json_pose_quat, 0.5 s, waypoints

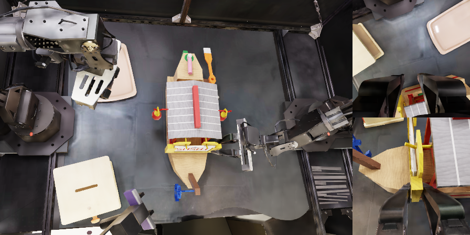R -103 -62 108, 0 86 -52, 100 0 -1, 13. L -4 249 290, 2 1 -100, 95 -32 1, 18. Camera -255 197 861, 31 -18 -93, -4 -98 18
{"right": {"position": [-0.103, -0.062, 0.108], "rotation": [0.349, -0.617, -0.614, -0.347], "gripper": 0.013}, "left": {"position": [-0.004, 0.249, 0.290], "rotation": [0.001, 0.811, 0.585, 0.011], "gripper": 0.018}}

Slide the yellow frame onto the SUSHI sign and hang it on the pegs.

{"right": {"position": [-0.102, -0.062, 0.103], "rotation": [0.346, -0.619, -0.613, -0.349], "gripper": 0.023}, "left": {"position": [-0.005, 0.249, 0.290]}}
